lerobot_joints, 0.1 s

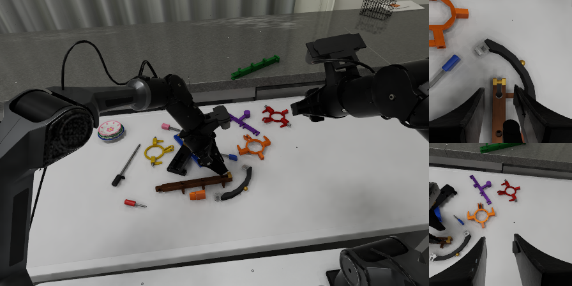R joints 8 48 -46 0 46 -1, 248 -246 245, 69 10 -71, 17 -99 2, 27. L joints -39 123 -93 -40 60 62, 298 -69 51, -19 -52 -83, -96 -7 27, 33. Camera -172 -31 582, 72 -4 -70, -9 -99 -4
{"right_j1.pos": 8.0, "right_j2.pos": 47.9, "right_j3.pos": -45.7, "right_j4.pos": 0.5, "right_j5.pos": 45.6, "right_j6.pos": -0.6, "right_grip.pos": 27, "left_j1.pos": -38.6, "left_j2.pos": 123.1, "left_j3.pos": -93.1, "left_j4.pos": -39.9, "left_j5.pos": 59.6, "left_j6.pos": 62.4, "left_grip.pos": 33}

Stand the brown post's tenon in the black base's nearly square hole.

{"right_j1.pos": 8.0, "right_j2.pos": 47.9, "right_j3.pos": -45.7, "right_j4.pos": 0.5, "right_j5.pos": 45.6, "right_j6.pos": -0.6, "right_grip.pos": 27, "left_j1.pos": -39.9, "left_j2.pos": 124.7, "left_j3.pos": -92.6, "left_j4.pos": -40.7, "left_j5.pos": 56.8, "left_j6.pos": 63.3, "left_grip.pos": 33}
